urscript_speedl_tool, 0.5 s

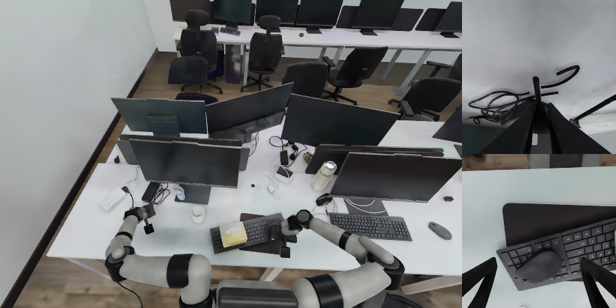R 268 1042 335, -1 100 -2, -100 -1 6, 89. L -439 1118 498, -18 88 43, -91 2 -42, 15. Camera 1176, 2 77 64, 100 -3 0

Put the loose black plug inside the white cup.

speedl(in_tool([0.000, 0.000, 0.000, 0.00, 0.00, 0.00]), a=5) # right
rq_move(0) # right
speedl(in_tool([0.001, 0.001, 0.000, 0.00, 0.00, 0.00]), a=5) # left
rq_move(224) # left
